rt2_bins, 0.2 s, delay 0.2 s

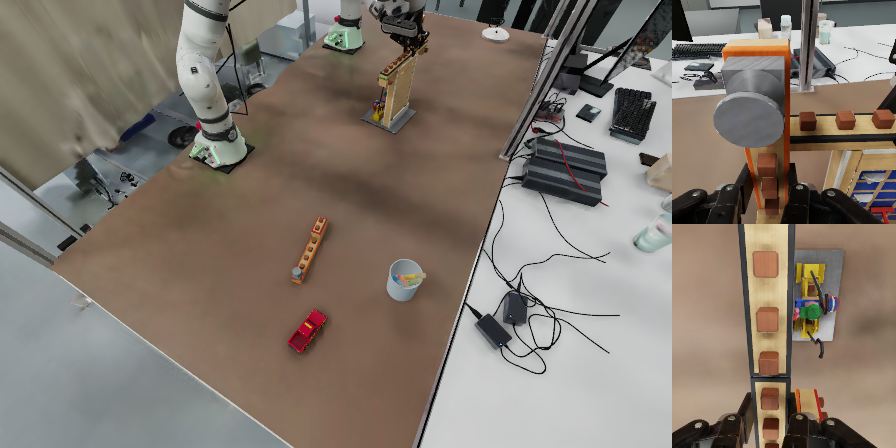R 500 47 281, 2 28 -96, -100 9 0, 31. L 478 164 253, 85 -11 -52, -13 -99 0, 32. Camera 850 -1135 850, -29 50 -82, 87 49 -1

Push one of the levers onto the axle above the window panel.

0 128 128 128 128 128 128 254 128 128 128 128 128 128 255
